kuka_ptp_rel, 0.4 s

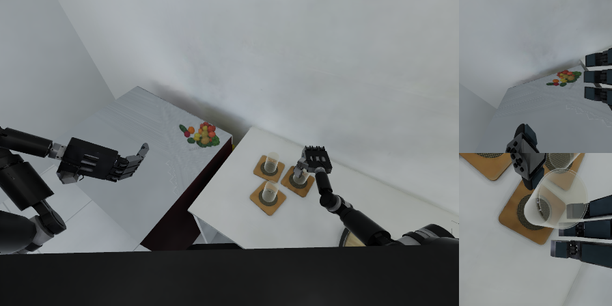R joints 107 -68 -98 -33 58 -28 -36, 568 -388 106, -21 3 -98, -65 74 17, 35, tips -110 -56 137, -120 -123 123, -89 -136 129, -52 -136 120. L joints -91 -60 -151 111 -80 -139 -36, 474 430 430, 90 31 -31, 30 -95 -9, 114, tips -112 41 144, -161 174 130, -136 197 129, -110 216 121. Torso joints 214. Base. Camera 43 -2 1006, 59 -1 -81, -2 -100 0

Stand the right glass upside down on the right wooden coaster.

R: PTP_REL {A1 1.45, A2 0.07, A3 -2.00, A4 3.20, A5 -1.04, A6 -1.43, A7 2.73}
R: GRIP(32.7)
